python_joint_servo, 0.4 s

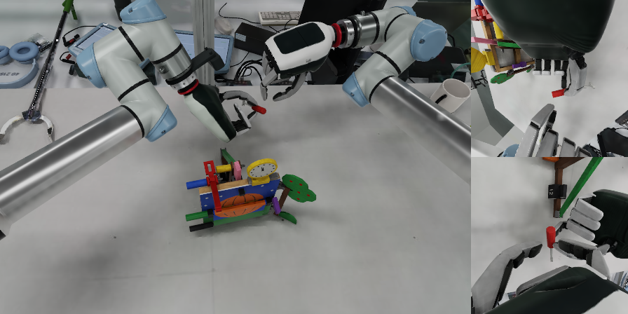R joints 69 -32 37 -102 220 -81, 721 -156 221, -22 38 -90, -15 90 42, 24, tips 25 110 203, 29 147 205, 11 102 144, -14 105 142, -31 108 141. L joints -50 -161 -40 -122 206 -218, 732 -123 171, 35 -91 -21, -60 -5 -80, 13, tips -28 105 207, -30 133 209, -15 98 148, 10 103 143, 26 109 141. Camera 189 -13 804, 52 -6 -85, -5 -100 4
right.servo_j([1.197, -0.561, 0.644, -1.774, 3.837, -1.416])
right.gripper.move(0.024)
right.move_thumb(0.025, 0.110, 0.203)
right.move_index(0.029, 0.147, 0.205)
right.move_middle(0.011, 0.102, 0.144)
right.move_ring(-0.014, 0.105, 0.142)
right.move_little(-0.031, 0.108, 0.141)
left.servo_j([-0.864, -2.808, -0.703, -2.122, 3.597, -3.800])
left.gripper.move(0.013)
left.move_thumb(-0.028, 0.105, 0.207)
left.move_index(-0.030, 0.133, 0.209)
left.move_middle(-0.015, 0.098, 0.148)
left.move_ring(0.010, 0.103, 0.143)
left.move_little(0.026, 0.109, 0.141)

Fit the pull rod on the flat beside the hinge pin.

right.servo_j([1.201, -0.562, 0.651, -1.772, 3.836, -1.410])
right.gripper.move(0.031)
right.move_thumb(0.025, 0.110, 0.202)
right.move_index(0.029, 0.146, 0.205)
left.servo_j([-0.868, -2.800, -0.702, -2.113, 3.587, -3.780])
left.gripper.move(0.000)
left.move_index(-0.031, 0.133, 0.209)
left.move_little(0.026, 0.109, 0.140)
